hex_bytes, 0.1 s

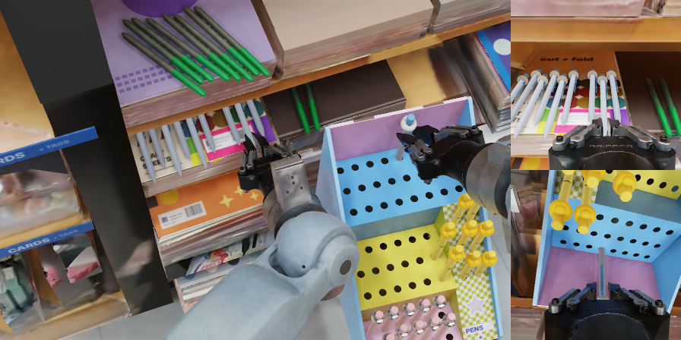R 199 965 547, -35 67 65, -88 0 -48, 17. L -8 1106 621, -28 50 82, 95 0 33, 9. Camera 1162, 0 89 46, 100 0 0

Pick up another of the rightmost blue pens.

8018067EF800800800D60800800800800800800FFF
